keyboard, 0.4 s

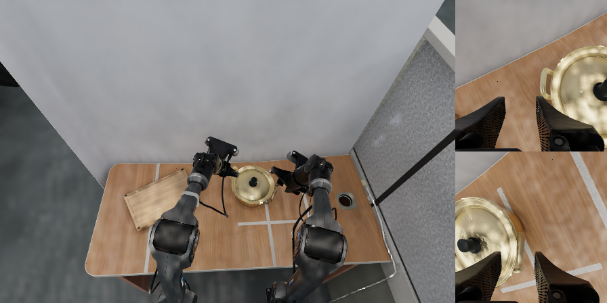R 211 870 448, -27 93 24, 86 34 -38, 36. L -14 854 516, 20 87 46, 91 1 -42, 34. Camera 998, 1 82 57, 100 -1 0

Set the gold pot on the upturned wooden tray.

R> a2 w1 L> d20 f3 w20 e3
